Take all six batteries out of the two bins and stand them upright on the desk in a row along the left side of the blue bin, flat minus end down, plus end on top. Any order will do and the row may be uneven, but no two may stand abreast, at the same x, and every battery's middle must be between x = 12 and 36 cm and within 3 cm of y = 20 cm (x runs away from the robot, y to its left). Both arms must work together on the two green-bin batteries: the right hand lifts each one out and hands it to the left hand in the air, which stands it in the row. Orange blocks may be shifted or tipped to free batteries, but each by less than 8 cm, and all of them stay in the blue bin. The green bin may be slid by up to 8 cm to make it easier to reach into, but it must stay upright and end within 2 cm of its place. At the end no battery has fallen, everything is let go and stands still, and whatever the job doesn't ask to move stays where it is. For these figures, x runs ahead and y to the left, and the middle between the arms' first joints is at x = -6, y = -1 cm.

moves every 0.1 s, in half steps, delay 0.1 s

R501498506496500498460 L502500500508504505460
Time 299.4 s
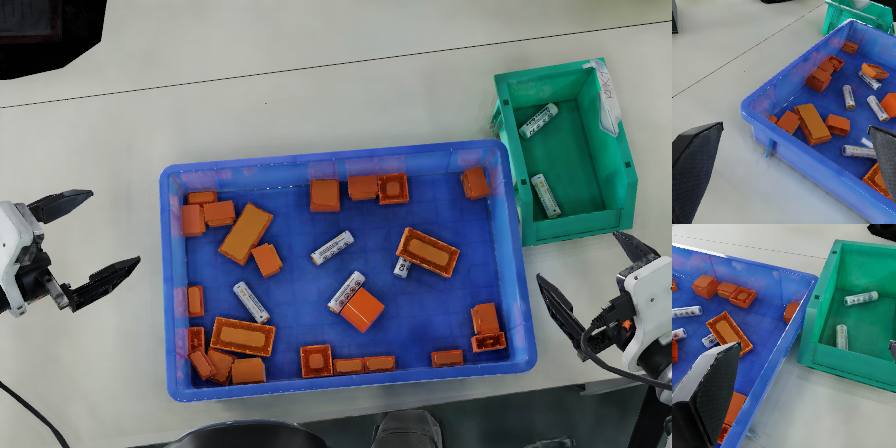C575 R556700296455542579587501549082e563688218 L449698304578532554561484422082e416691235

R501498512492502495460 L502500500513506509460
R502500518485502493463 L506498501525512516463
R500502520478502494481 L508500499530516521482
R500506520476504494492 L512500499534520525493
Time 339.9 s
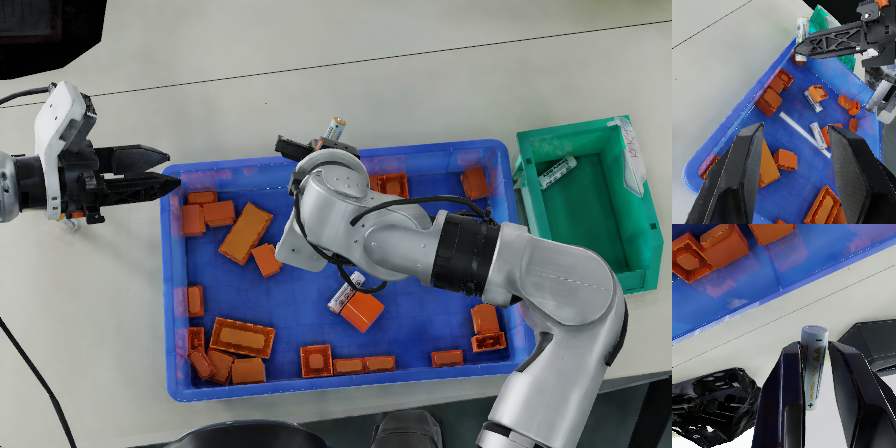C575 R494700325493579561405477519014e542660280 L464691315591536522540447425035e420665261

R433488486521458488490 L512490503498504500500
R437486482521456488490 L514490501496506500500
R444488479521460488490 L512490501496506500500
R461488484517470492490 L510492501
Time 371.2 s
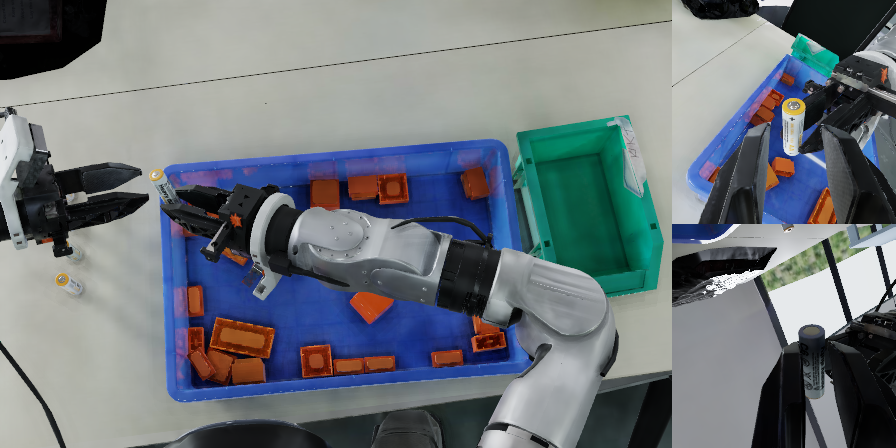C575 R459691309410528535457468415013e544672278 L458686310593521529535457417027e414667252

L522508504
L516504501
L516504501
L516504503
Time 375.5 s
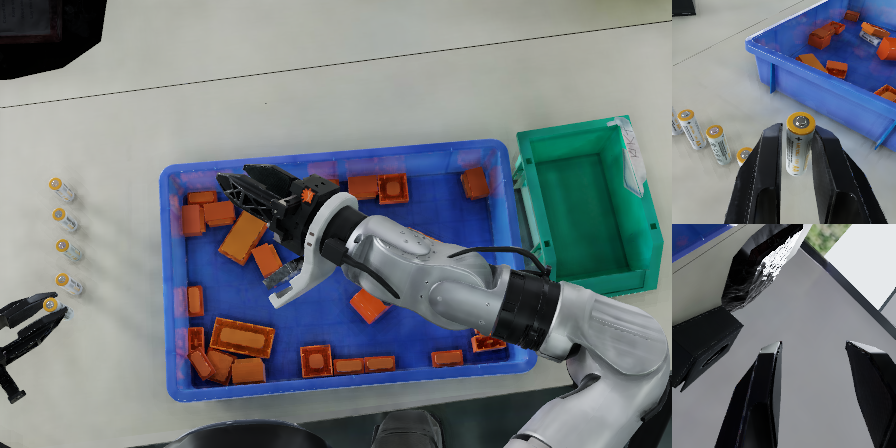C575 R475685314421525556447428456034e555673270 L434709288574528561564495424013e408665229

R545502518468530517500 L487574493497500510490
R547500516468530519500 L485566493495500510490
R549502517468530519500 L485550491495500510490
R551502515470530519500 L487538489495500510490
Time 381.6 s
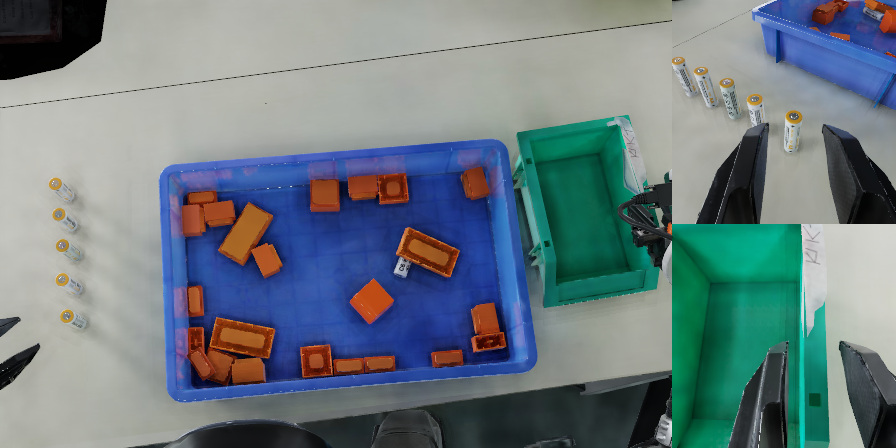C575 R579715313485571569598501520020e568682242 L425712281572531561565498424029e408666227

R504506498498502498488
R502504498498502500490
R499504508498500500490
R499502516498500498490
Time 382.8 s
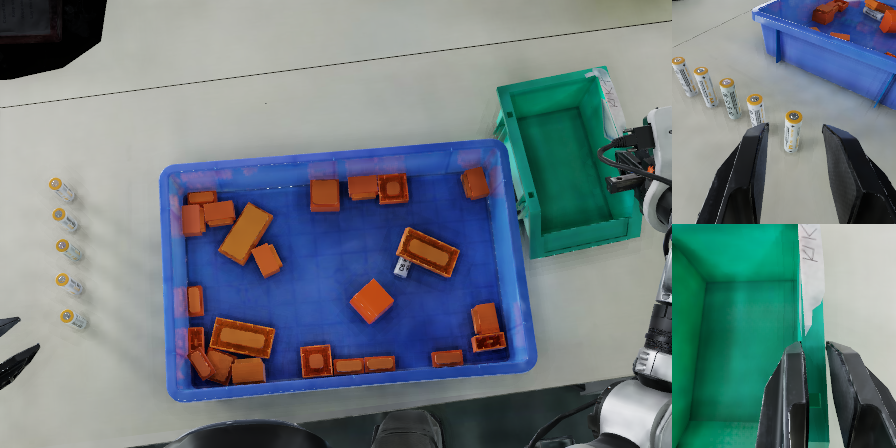C575 R575714328483571568597501523011e564680256 L425712281572531561565498424029e408666227

R497510512498498498522
R497510506500498498522
R498506502500498498516
R498502502
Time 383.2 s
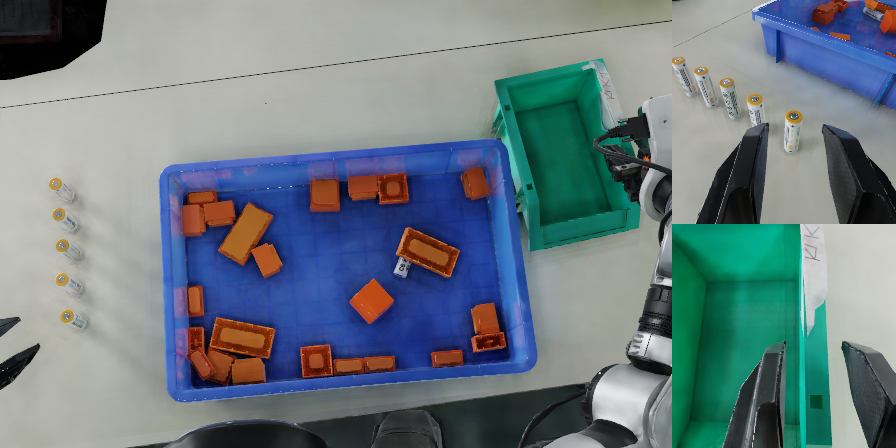C575 R575716330483572568597501524030e562679259 L425712281572531561565498424029e408666227

R498486502
R500470502
R498448504
R496434504
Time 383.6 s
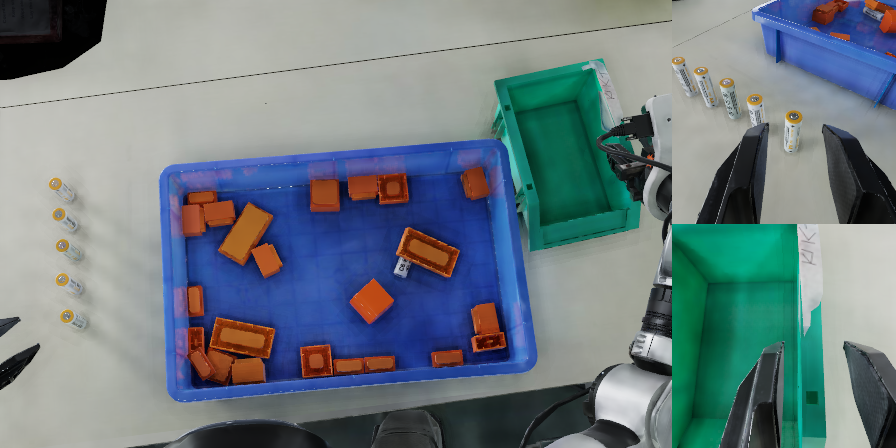C575 R576713330483572568597500524031e563678259 L425712281572531561565498424029e408666227

R494458501
R494484499
R496500502
R496498502
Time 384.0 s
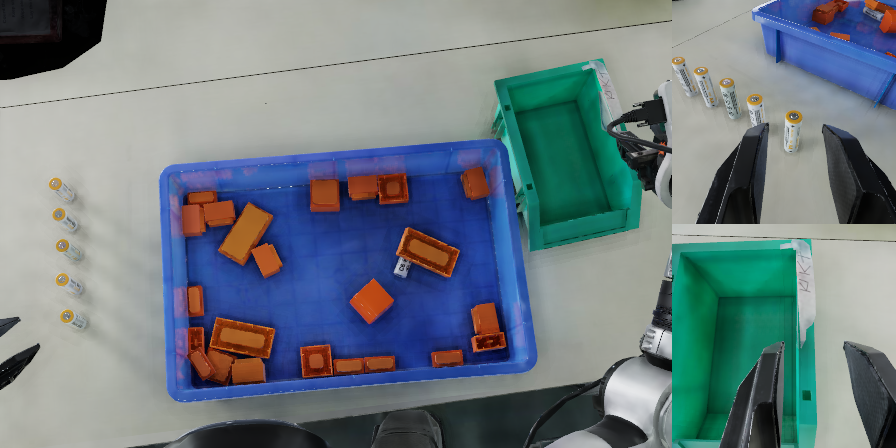C575 R576706330483572568597500524031e563675260 L425712281572531561565498424029e408666227

R498498504
R498498504
hold
hold
hold
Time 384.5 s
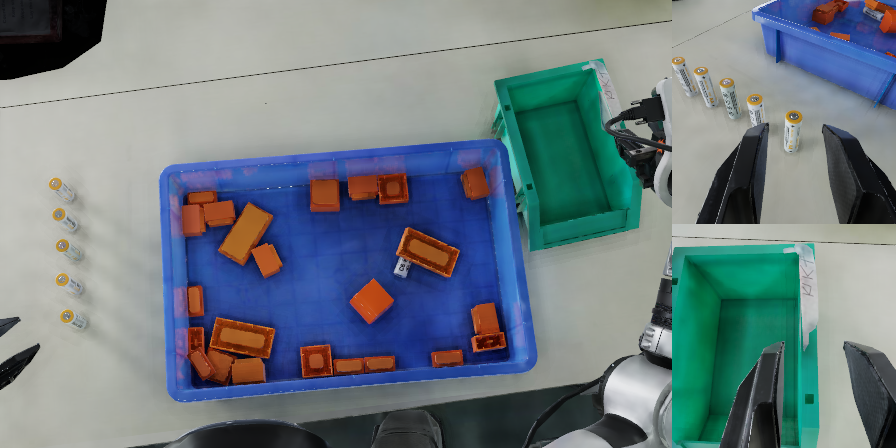C575 R575706330483572568597500524031e563674260 L425712281572531561565498424029e408666227

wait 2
R487492511498494496500
R474484524497488492500
R464484521495478486500
R459496510492470479500
R458500502492464475500
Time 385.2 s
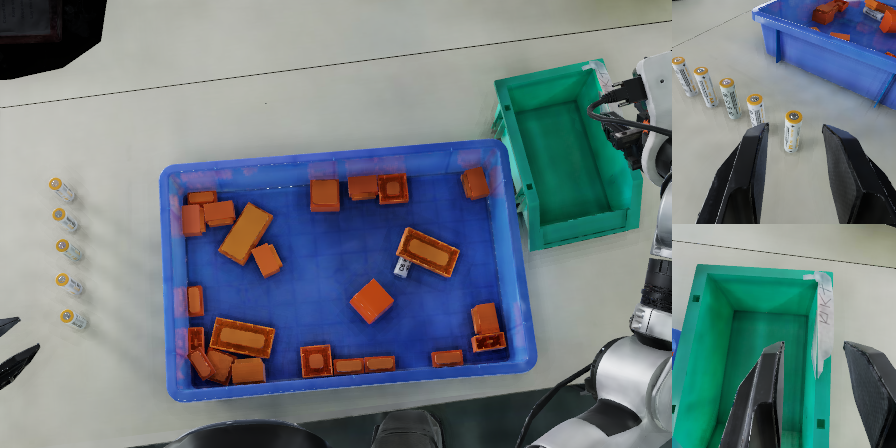C575 R570703334481573565594496533031e561672264 L425712281572531561565498424029e408666227

R456496502494460473500
R456498496494460473500
R459496492496462474500
R459496490496460474500
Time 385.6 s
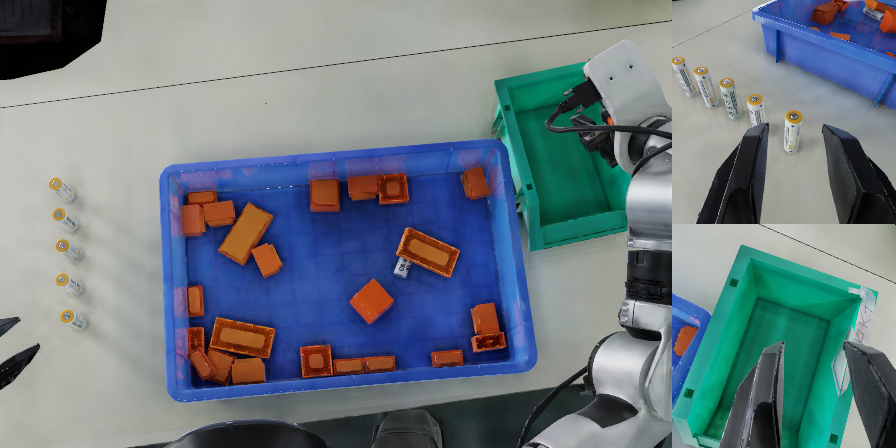C575 R563702334478579557583485554031e561671265 L425712281572531561565498424029e408666227

R459496490496460476500
R461500490496460476500
R461500488496460476500
R461500486496460474500
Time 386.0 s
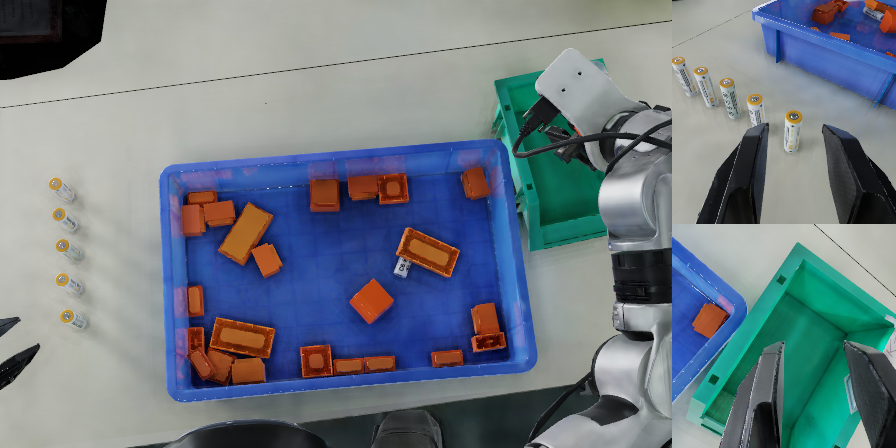C575 R555702332476584549565476572031e561670265 L425712281572531561565498424029e408666227

R461498484496462474500
R461500484496462476500
R463502485496462476500
R465502483496460476500
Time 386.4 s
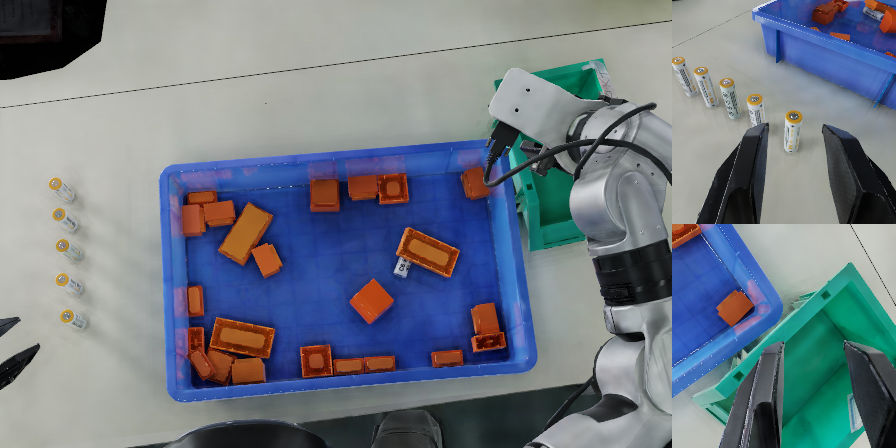C575 R549703329478589541542471586031e561669265 L425712281572531561565498424029e408666227

R464502481496460476500
R464502481496460476500
R464502481496462476500
R464504481498462476500
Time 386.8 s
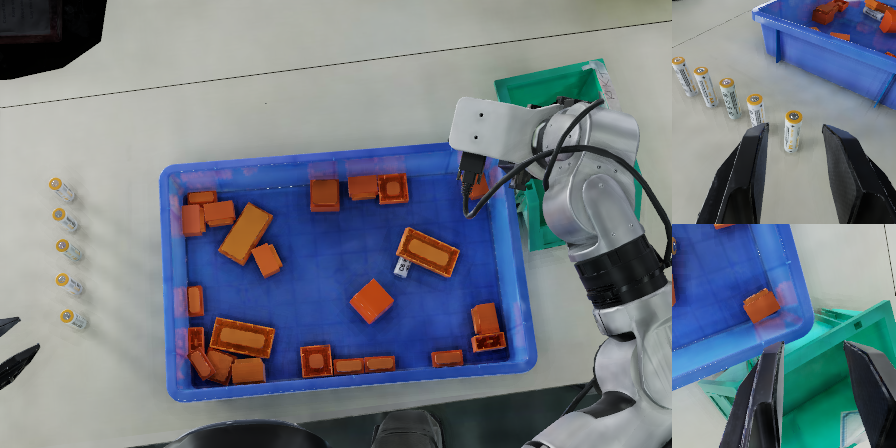C575 R542703326483593533516469594031e560668266 L425712281572531561565498424029e408666227

R464506479496462476500
R462506478496460478500
R462506478496460478500e493482509
R462508476496460478500e493480509
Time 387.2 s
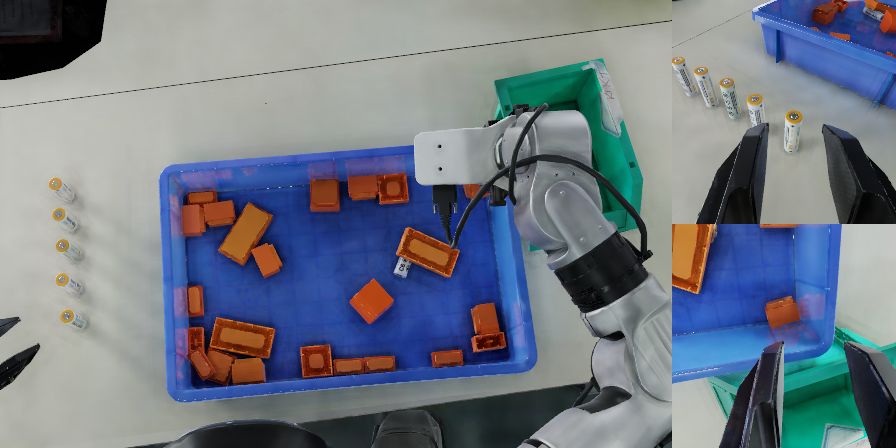C575 R536704322490596528489471595031e559667267 L425712281572531561565498424029e408666227

R460510472494460477500
R461516468492462477500
R461512470494462477500
R462510472496462478500
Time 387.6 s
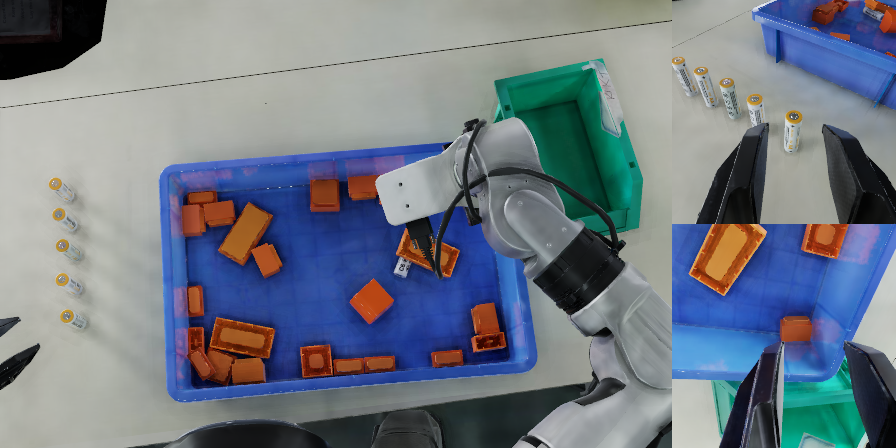C575 R529706318498597522463479590031e558664269 L425712281572531561565498424029e408666227

R463512470496460478500
R463512466498460478500e485480515
R463514464498462476500e480476516
R464522457494464477500
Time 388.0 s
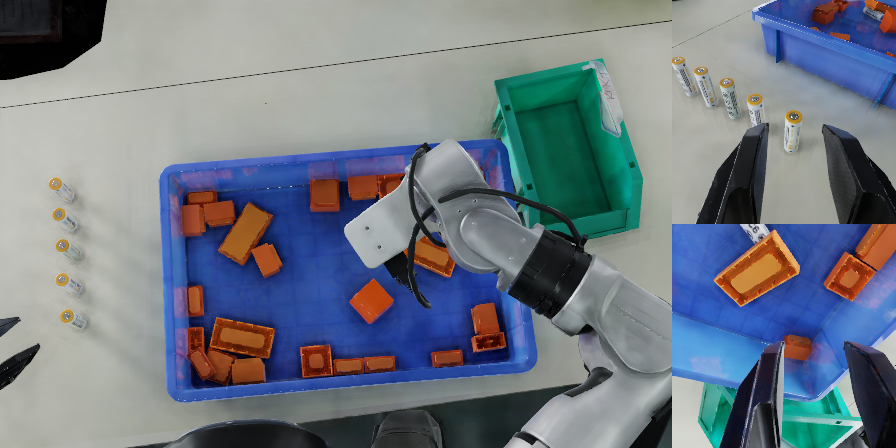C575 R523708313507597522439487578031e555663272 L425712281572531561565498424029e408666227

R468530453492468481500
R475518466495476486500
R482510474499484490500e485484511
R486510479501490494500e487480509
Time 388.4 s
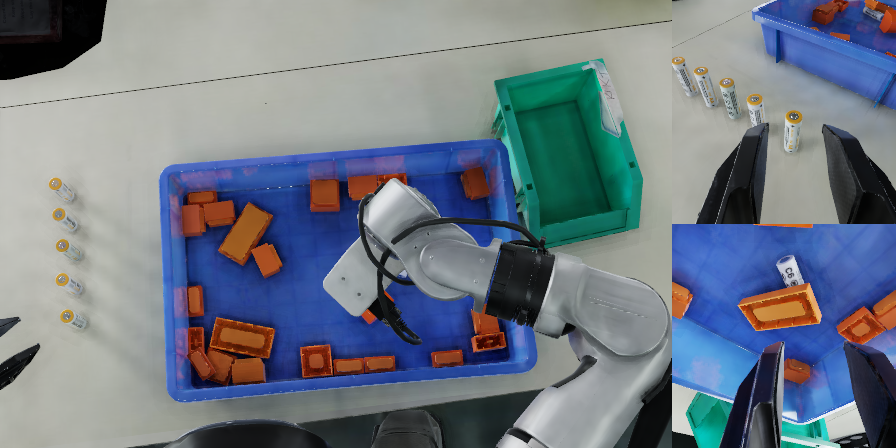C575 R517712305514597520425497566031e552662274 L425712281572531561565498424029e408666227

R490514475498492496500
R492518475496496498500
R490510483498494498500
R489508485e487484507
